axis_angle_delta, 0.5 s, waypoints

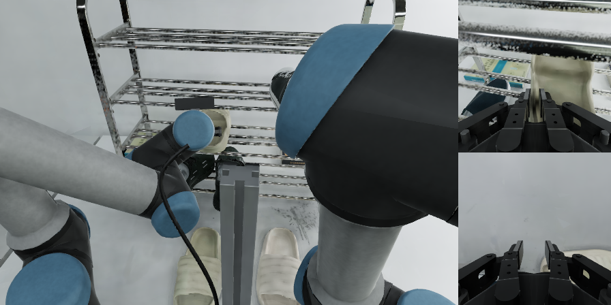R 348 -376 184, -1 1 -100, -100 2 1, 30. L 474 145 256, 83 17 -53, 20 -98 0, 11. Camera -244 -20 693, 82 9 -57, 10 -99 0

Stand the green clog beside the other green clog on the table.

right position: 0.0 0.0 0.0; rotation: -0.69 -0.39 0.61 0.1
left position: -3.6 0.1 0.0; rotation: -0.73 -0.69 -0.01 0.1; gripper: 0.0
